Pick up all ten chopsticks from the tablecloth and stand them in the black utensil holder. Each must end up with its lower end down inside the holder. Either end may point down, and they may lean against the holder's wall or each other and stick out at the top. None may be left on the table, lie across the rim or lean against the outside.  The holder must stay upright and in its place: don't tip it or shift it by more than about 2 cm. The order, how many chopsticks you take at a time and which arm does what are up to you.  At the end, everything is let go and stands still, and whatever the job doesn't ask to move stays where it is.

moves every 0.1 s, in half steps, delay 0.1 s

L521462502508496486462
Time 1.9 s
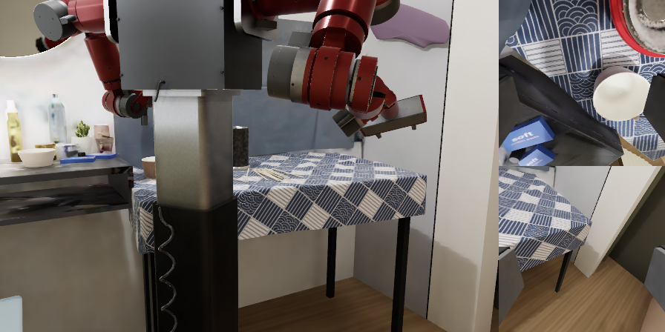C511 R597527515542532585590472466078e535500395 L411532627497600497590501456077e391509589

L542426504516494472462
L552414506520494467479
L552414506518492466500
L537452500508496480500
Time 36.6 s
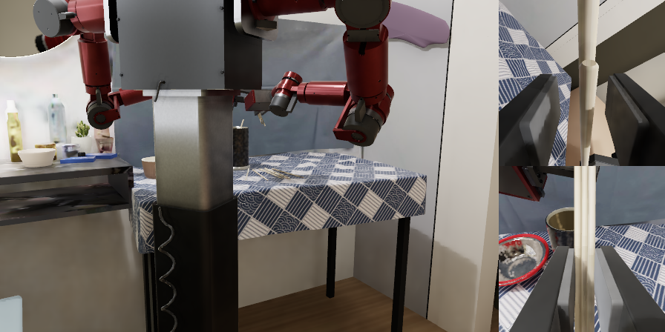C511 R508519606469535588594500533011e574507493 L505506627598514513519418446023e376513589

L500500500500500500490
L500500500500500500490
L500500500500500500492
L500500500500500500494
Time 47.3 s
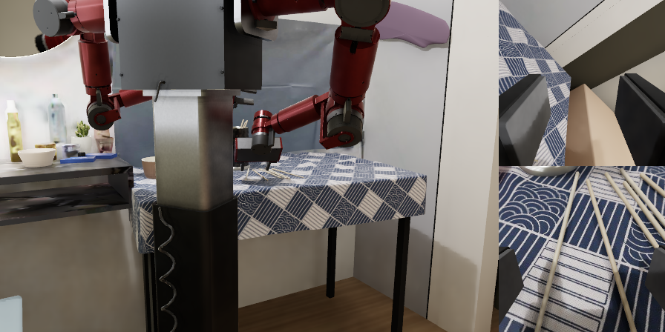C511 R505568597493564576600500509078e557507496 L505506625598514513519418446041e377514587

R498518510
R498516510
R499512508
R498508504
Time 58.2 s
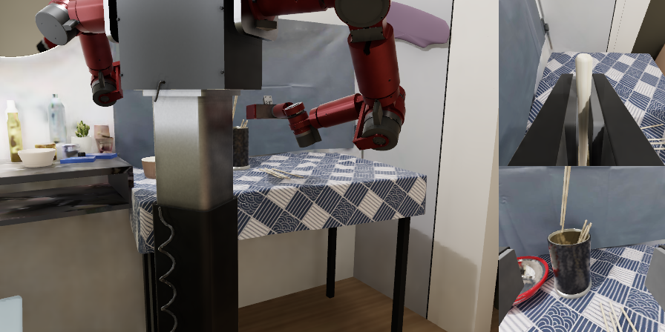C511 R510520601470509595595502530078e580509487 L494492650585540534537500407004e373489611

L498530499
L498530499
L498520499
L500520500
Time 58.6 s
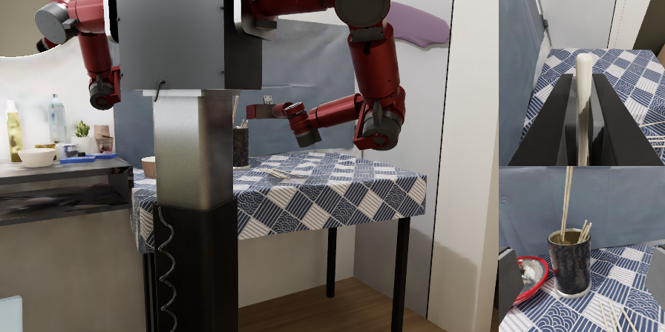C511 R510520601470509595595502530078e580509487 L494498650585541534537500407004e372492608

L500526500e502522486
L498530499e501524483
L499530497
L499530497
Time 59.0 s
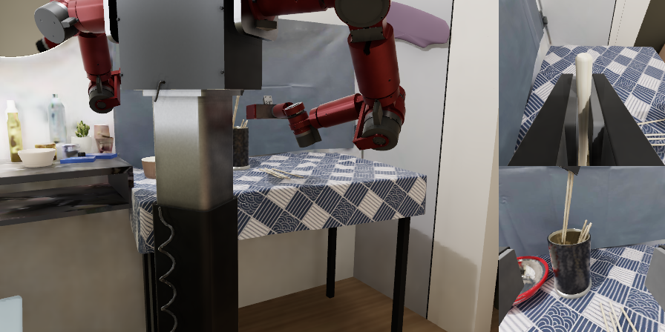C511 R510520601470509595595502530078e580509487 L494503650585541534537500407004e372496606

L498528499
L498528499
L498522499
L498522499
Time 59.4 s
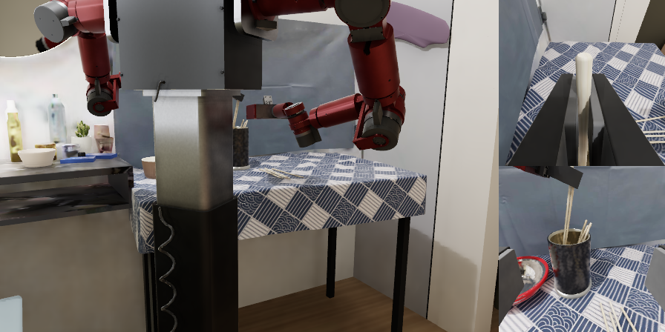C511 R510520601470509595595502530078e580509487 L493508650585541534537500407004e372498604

L500526500
L499528497
L499528497
L498530499
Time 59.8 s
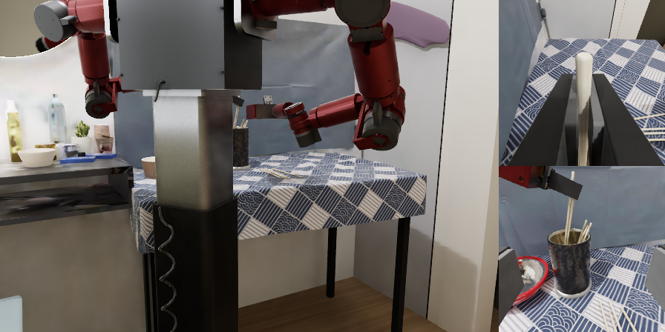C511 R510520601470509595595502530078e580509487 L493513650585541534537500407004e371500602

L498530499
L498528499
L498520499
L498520499
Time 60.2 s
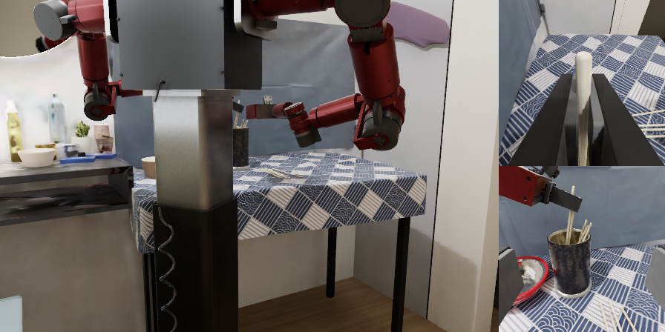C511 R510520601470509595595502530078e580509487 L493519650585541534537500407004e371503600

L500526500
L500530500
L499530497
L499528497
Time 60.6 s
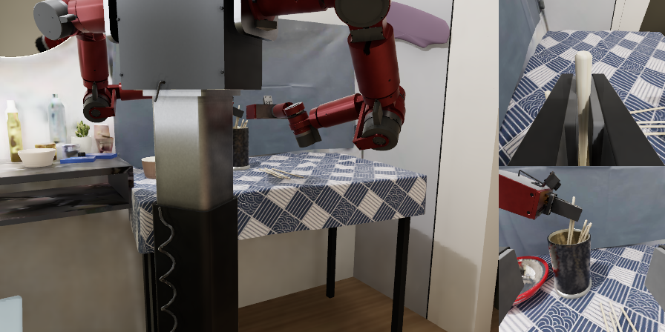C511 R510520601470509595595502530078e580509487 L493525650585541534537500407004e371505598

L498528499
L498528499
L498520499
L498508499500500500518
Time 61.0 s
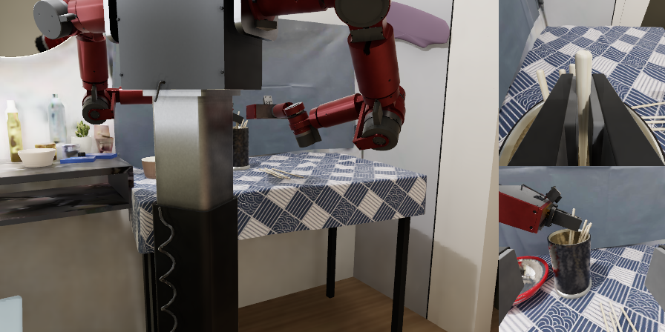C511 R510520601470509595595502530078e580509487 L493530650585541534537500407004e371507596

L500502500500500500518
L500502500500500500506
hold
hold
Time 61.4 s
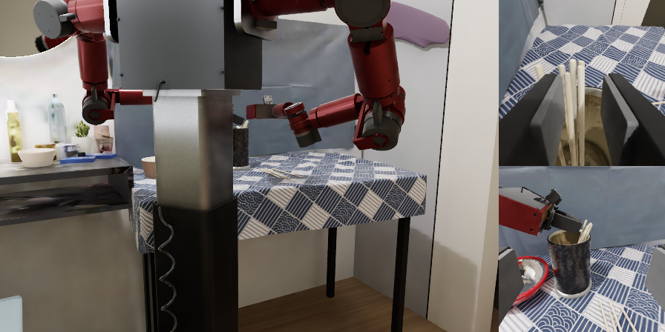C511 R510520601470509595595502530078e580509487 L492531650585541534538499407022e371507596

hold
L507484488487498490518
L512468475475494483518
L514464471472492480500
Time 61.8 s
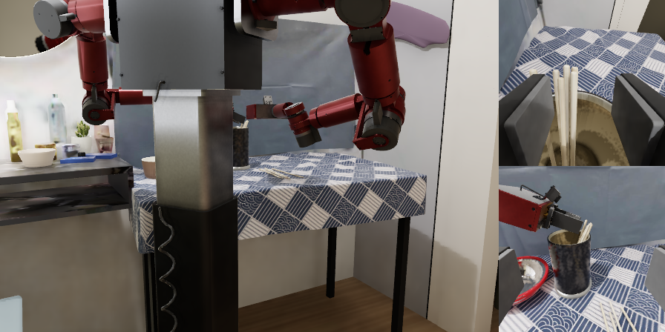C511 R510520601470509595595502530078e580509487 L493528648586539533539491408038e371508595

L517466470470494479500
L517468470472494480500
L516466472472492480500
L517470468470492479500
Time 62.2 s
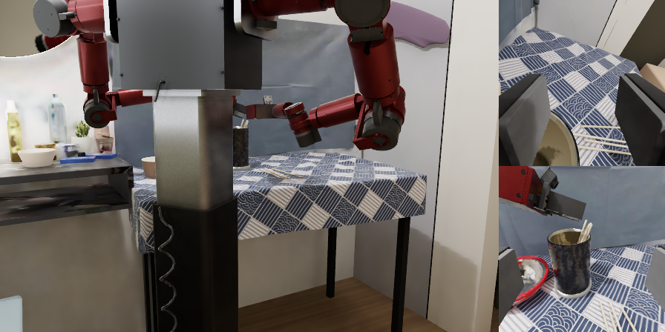C511 R510520601470509595595502530078e580509487 L497520641590531529540462417041e374512589

L518468466472494480500
L516470466472494480500
L517470468470492479500
L518470466470492479500
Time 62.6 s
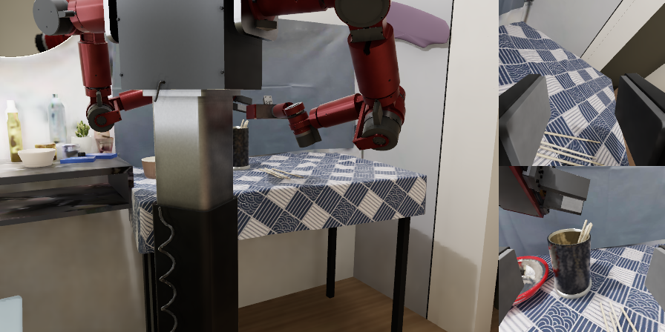C511 R510520601470509595595502530078e580509487 L501513634593523528537438430041e379518581

L518468466470494477500
L518470466470494479500
L518472466472492480500
L510484480484496487500
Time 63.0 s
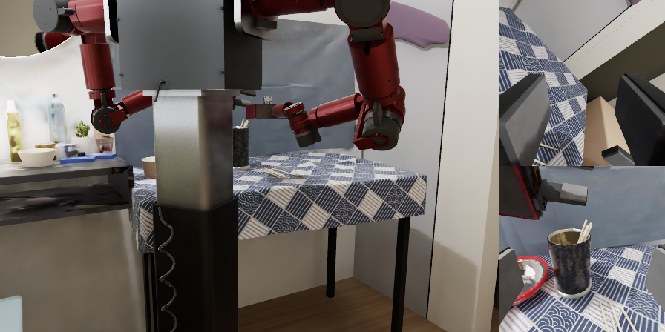C511 R510520601470509595595502530078e580509487 L505506627594514530528420448041e385522571

L502498494
hold
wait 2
R500506500e499498502
R498520504493498497500e502496505
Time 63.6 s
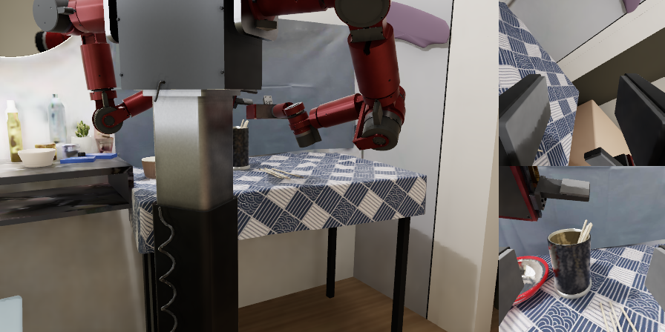C511 R509521601470509595595502530078e580508488 L505506626595513529527418450041e387523568

R500540506486496492500e503492510
R500556506484494491500e505488515
R503570508479494489500e505484519
R511578509476494486500e505480524
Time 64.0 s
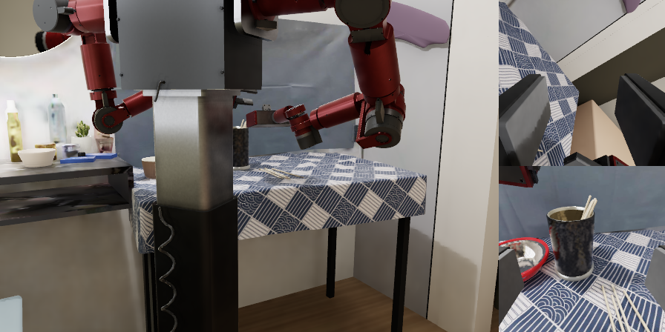C511 R510533602467524591594500534078e581506491 L505506626595513529527418450041e387523568

R514580508475492488500e507478525
R523580507475492488500e506476526
R530578506475494488500e506474526
R536570506477496488500e505474526
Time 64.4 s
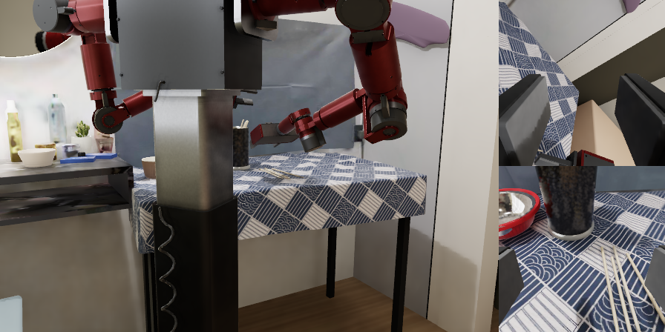C511 R514552603465546582592499539078e582501496 L505506626595513529527418450041e387523568

R543560507479496489500e505474524
R546550508482496491500e505474524
R546538510485498494500e504474521
R547530513487500495500e503476519
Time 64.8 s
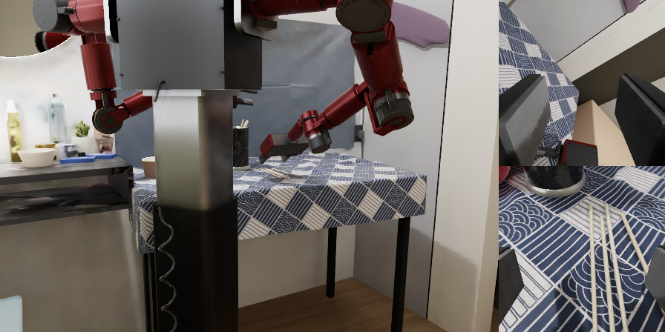C511 R523564605466559573591500542078e583496501 L505506626595513529527418450041e387523568

R542520513491500496500e502480516
R536512513494500498500e504484512
R528506511496502498500e503488510
R517502507e500492504
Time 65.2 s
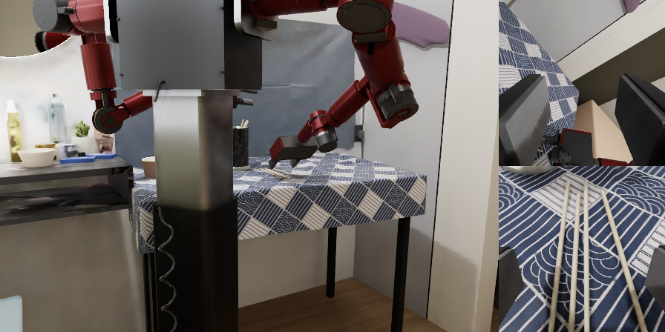C511 R531567607468564570591500541078e584492504 L505506626595513529527418450041e387523568

R506500502e501498503
hold
hold
hold
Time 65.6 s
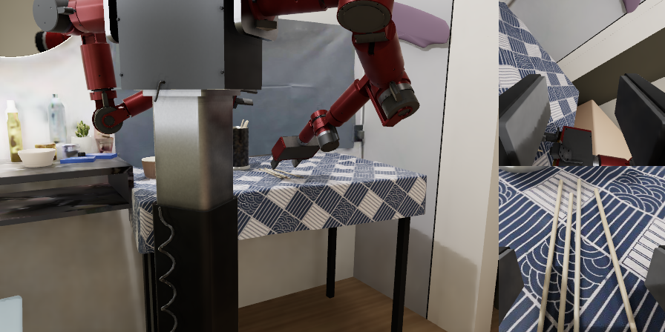C511 R531567607468564570591500541078e583492504 L505506626595513529527418450041e387523568

hold
R498510504
R497518507
R493518508
R493516508500498500500
R493516506
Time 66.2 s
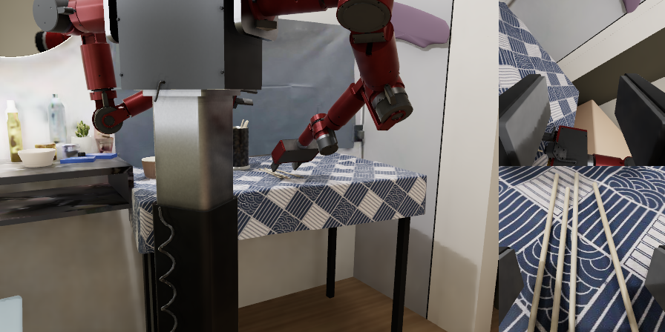C511 R531571609468564570591500542078e579495504 L505506626595513529527418450041e387523568

R495510502
R496508500
R497510501
R498508499
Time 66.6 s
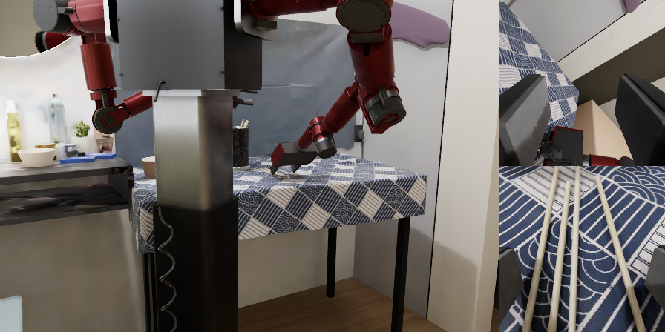C511 R531573610468564570591500542078e576497504 L505506626595513529527418450041e387523568

R498506499
R498506499
R498504499500500500495
R498502499500500500495
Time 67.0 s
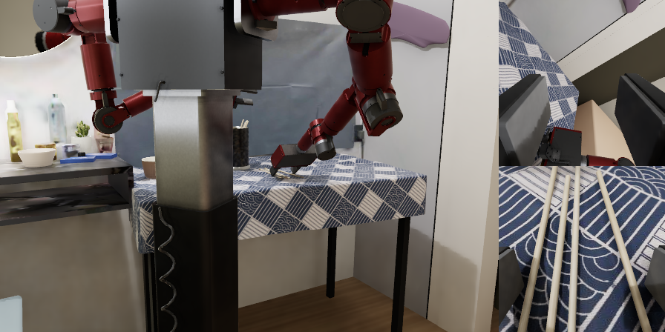C511 R531574609468564570591500542076e575498503 L505506626595513529527418450041e387523568

R498500499500500500490
R498500499500500500490
R498500499500500500490
R498500499500500500490
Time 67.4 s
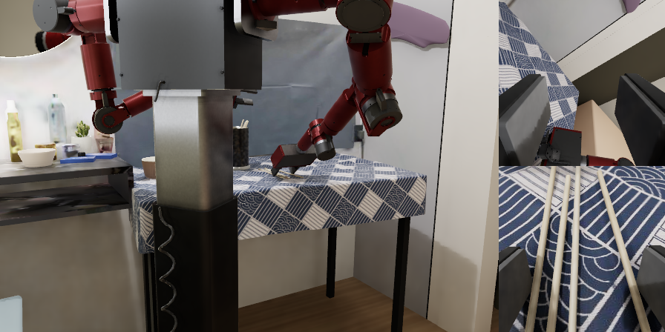C511 R530574609468564570591500542061e575498503 L505506626595513529527418450041e387523568

R500500500500500500490
R500500500500500500490
R500500500500500500490
R500500500500500500490
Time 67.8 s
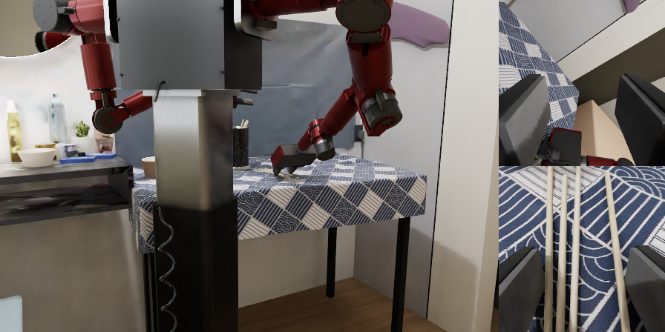C511 R530574609468564570591500542046e575498503 L505506626595513529527418450041e387523568

R500500500500500500490
R500500500500500500490
R500500500500500500490
R500500500500500500490
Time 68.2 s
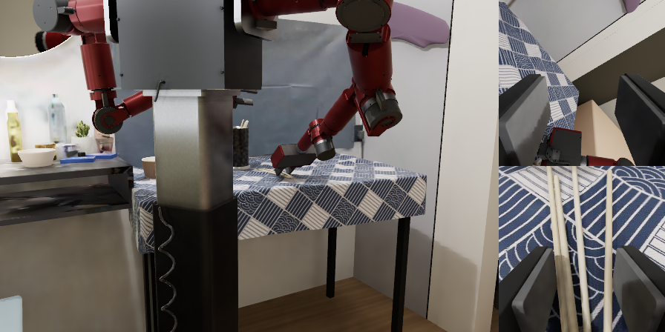C511 R530574609468564570591500542033e575498503 L505506626595513529527418450041e387523568

R500500500500500500490
R500500500500500500490
R500500500500500500490
R500500500500500500490
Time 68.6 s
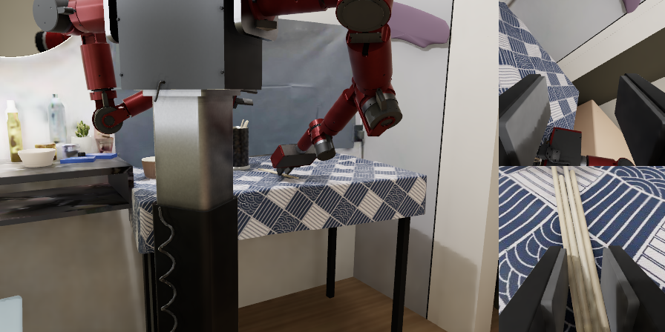C511 R530574609468564570591500542019e575498503 L505506626595513529527418450041e387523568

R500500500500500500491
R500500500500500500491
R500500500500500500495
R500500500500500500495
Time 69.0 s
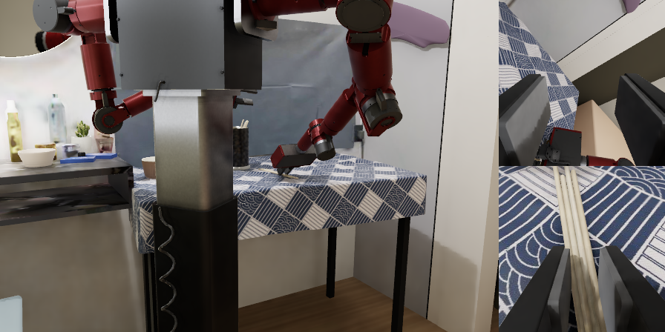C511 R530574609468564570591500542017e576497504 L505506626595513529527418450041e387523568

R500480500500500500495
R500458500500500500505
R506470502
R506492502
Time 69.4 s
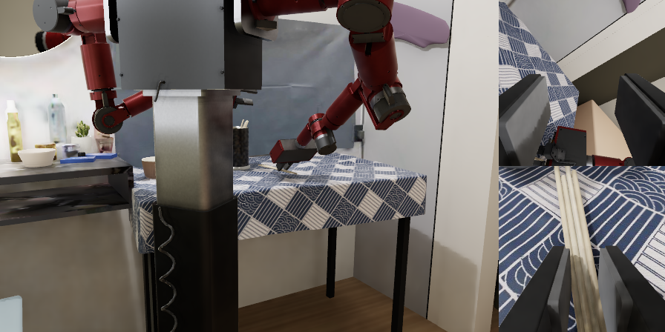C511 R530569609468564570591500542017e579494504 L505506626595513529527418450041e387523568

hold
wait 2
R494482493507498505500
R490466487514498508500
R490462483515500511500
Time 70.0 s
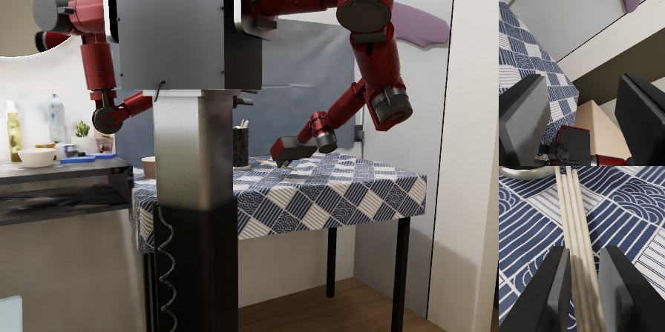C511 R529565608465559573590499543017e582497500 L505506626595513529527418450041e387523568

R489458480517500511500
R489458480517500511500
R489460480517500511500
R486456481519500512500
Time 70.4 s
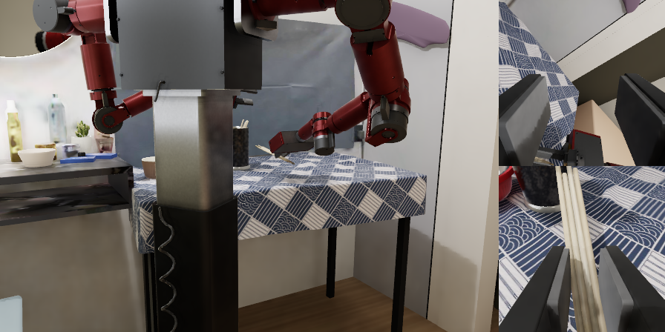C511 R526555605461545580590500544017e583506489 L505506626595513529527418450041e387523568

R484452481519500512500
R484454481517500511500
R483456482517500511500
R483456484517500511500
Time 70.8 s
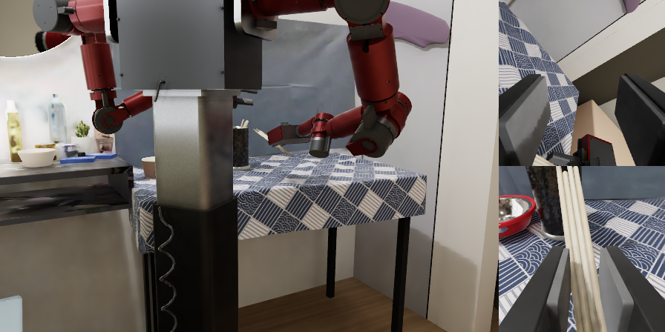C511 R523544601457530585589500545017e577515478 L505506626595513529527418450041e387523568

R485456485516500513500
R483452489517500511500
R480448490517500511500
R479452494511500509500
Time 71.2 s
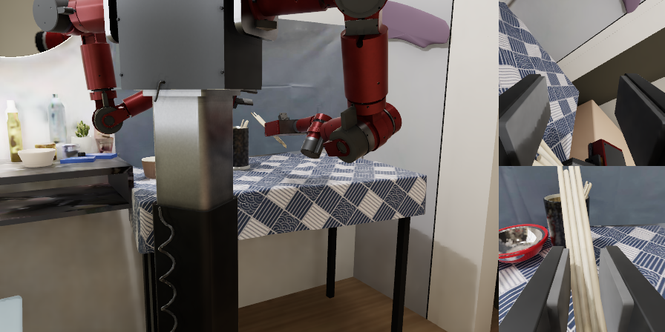C511 R520534599455516588589501545017e570520471 L505506626595513529527418450041e387523568

R481456499507500505500
R482456508506498502500
R481458516506500502500
R479460526
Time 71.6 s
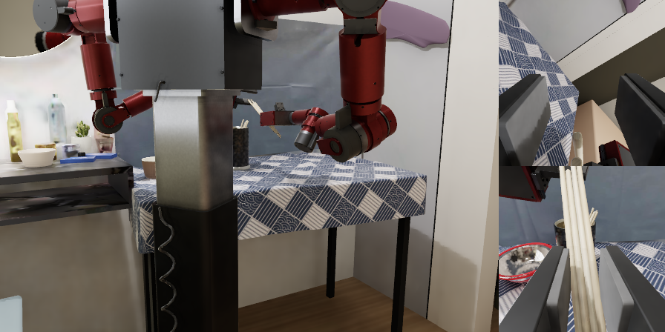C511 R516524600455509589589502545017e568520473 L505506626595513529527418450041e387523568

R477464536
R478466538
R476466538
R485478522
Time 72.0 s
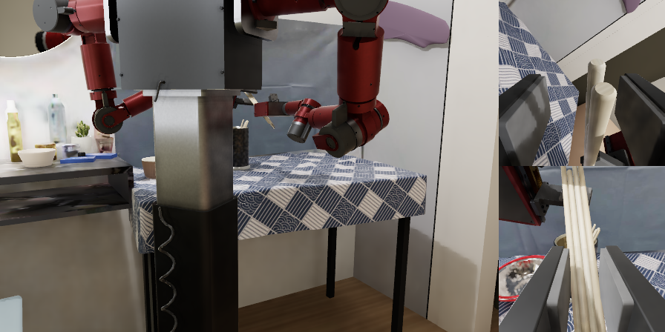C511 R511517608455509589589502545017e566517479 L505506626595513529527418450041e387523568

R495492507
hold
hold
hold
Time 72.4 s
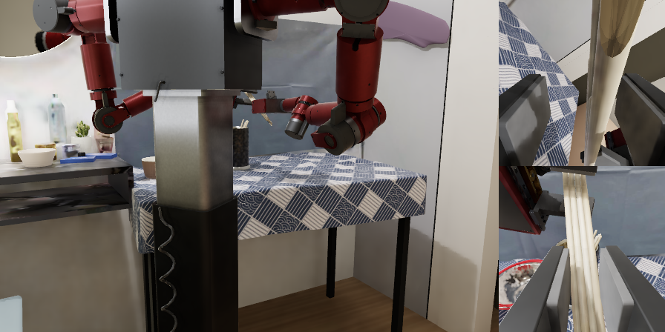C511 R510516608455509589589502545017e566516482 L505506626595513529527418450041e387523568

L500500500500500500495
L500500500500500500495
L500500500500500500490
L500500500500500500490
L500500500500500500490
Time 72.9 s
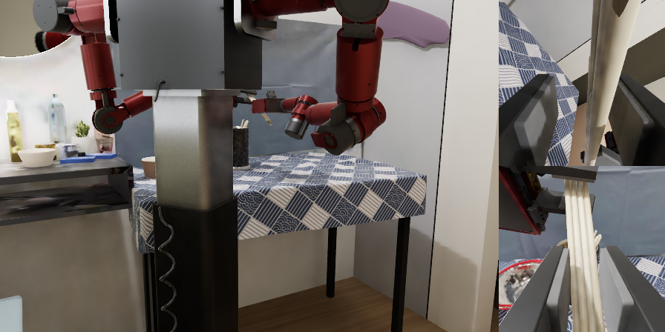C511 R510516608455509589589502545017e566516482 L505506626595513529527418450029e387523568

L500500500500500500490
L500500500500500500490
L500500500500500500490
L500500500500500500492
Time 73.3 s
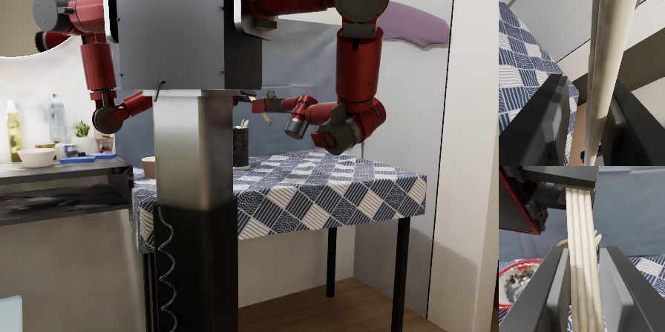C511 R510516608455509589589502545017e566516482 L505506626595513529527418450013e387523568

L500500500500500500493
L500500500500500500495
L500500500500500500495
L500500500500500500495
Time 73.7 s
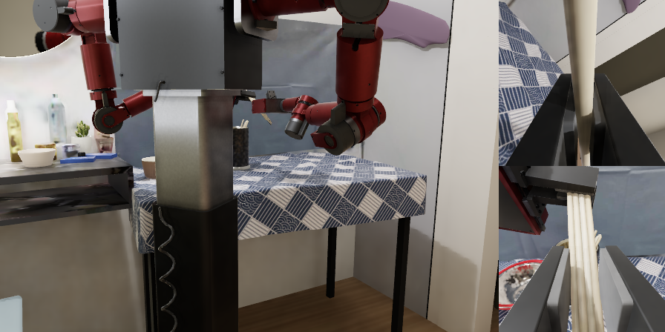C511 R510516608455509589589502545017e566516482 L505506626595513529527418450005e387523568

hold
L500500500502500501505
R500500500500500500528
R500500500500500500528
R500500500500500500512
hold
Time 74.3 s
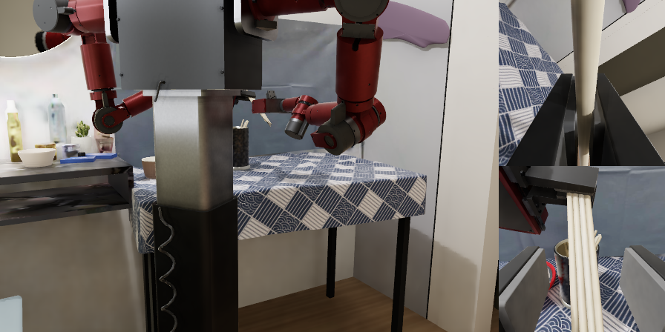C511 R510516608455509589589502545045e566516482 L505506626595513529527418449005e387522569

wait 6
L495490513511500511500
L489480528521500522500
L486470533527500524500
L486470535527502524500
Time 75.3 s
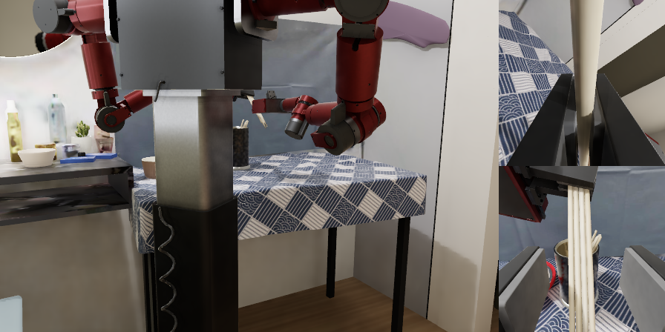C511 R510516608455509589589502545045e566516482 L503503631592523532538430440005e388519575

L487470536527502524500
L487472536529500525500
L486472533527502524500
L486472533527502524500e490456561
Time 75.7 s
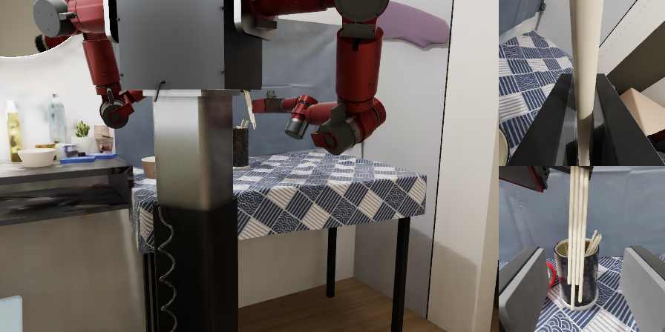C511 R510516608455509589589502545045e566516482 L500498638587533536549452427005e388512588

L486470535529502525500
L486472535527502524500
L487470536528500522500
L486472535527500524500
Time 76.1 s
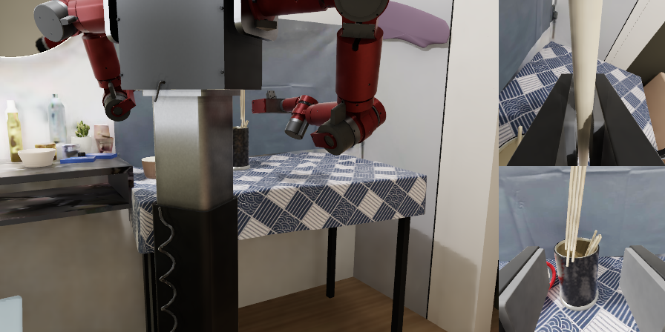C511 R510516608455509589589502545045e566516482 L497492645580541543555477419005e387503599

L486472533527502524500
L488470534527502524500
L492494520514500514500
L498516506
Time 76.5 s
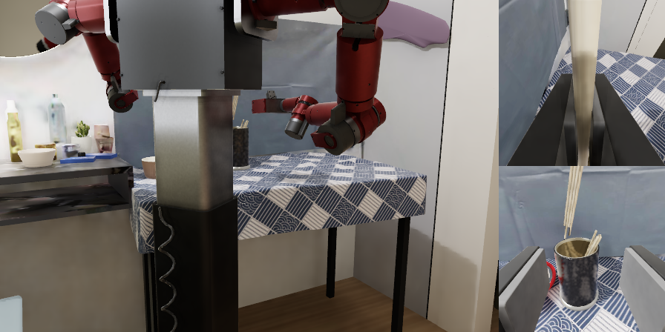C511 R510516608455509589589502545045e566516482 L494488651574545550556499417005e387496605

L498530499
L499530497
L498530499
L498530499
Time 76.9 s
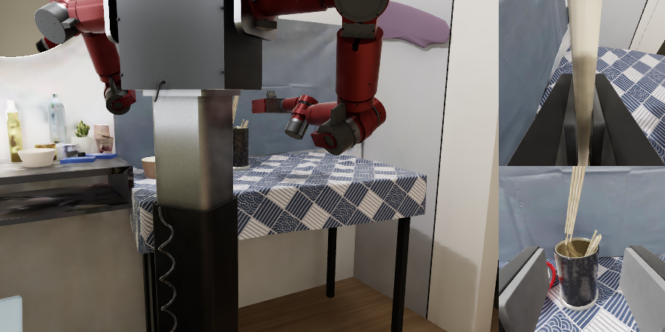C511 R510516608455509589589502545045e566516482 L494494651574545550556499417005e386498603

L498530499
L498522499
L498522499
L498526499
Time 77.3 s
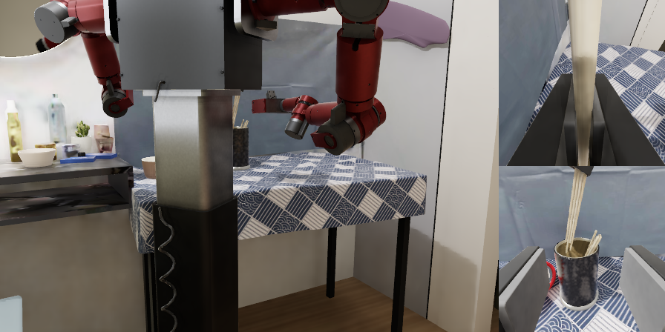C511 R510516609455509589589502545045e566516482 L494500651574545550556499417005e385501601

L498530499
L498530499
L499528497
L499528497
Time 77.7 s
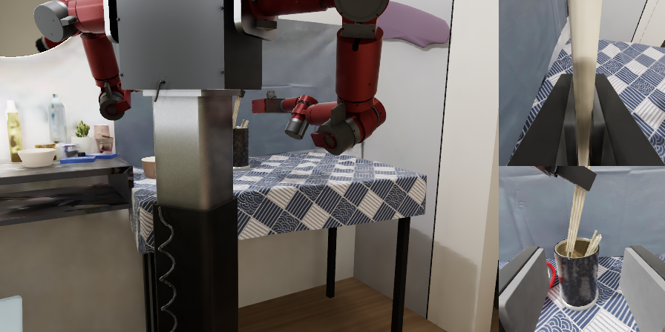C511 R510516609455509589589502545045e566516482 L494506651574546550556499417005e383504599

L498530499
L498522499
L498522499
L498526499
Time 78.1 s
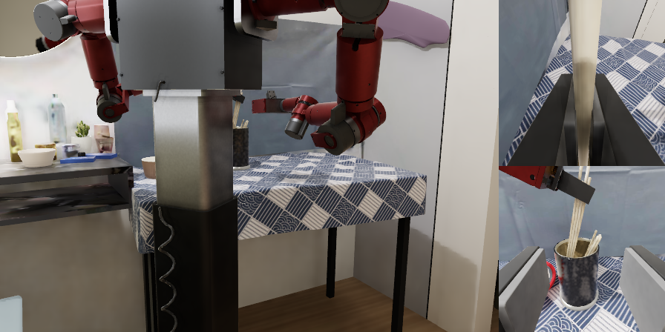C511 R510516609455509589589502545045e566516482 L494511651574545550556499417005e382506596

L499530497
L499530497
L498528499
L498528499
